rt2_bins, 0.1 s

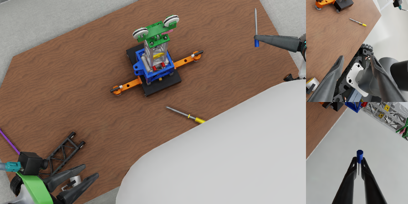R 267 -240 160, 65 73 -18, -27 45 85, 7. L 196 159 149, 14 -87 -47, -64 -44 63, 40. Camera 151 45 817, 15 -8 -99, -45 -89 0

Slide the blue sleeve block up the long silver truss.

0 129 130 130 142 133 121 255 129 130 127 133 126 125 0
